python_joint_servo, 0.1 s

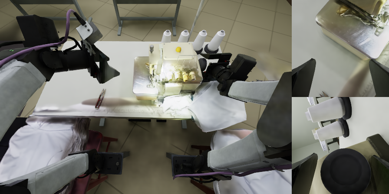R joints -19 106 48 31 -26 81, 470 -262 94, 90 15 -41, -42 0 -91, 87. L joints 10 80 65 -33 55 40, 353 146 211, 52 -74 -43, -81 -59 3, 87. Camera 68 -3 554, 41 3 -91, 3 -100 -2
right.servo_j([-0.334, 1.855, 0.844, 0.532, -0.452, 1.413])
right.gripper.move(0.087)
left.servo_j([0.176, 1.401, 1.134, -0.568, 0.952, 0.705])
left.gripper.move(0.087)

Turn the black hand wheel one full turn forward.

right.servo_j([-0.326, 1.850, 0.837, 0.533, -0.422, 1.420])
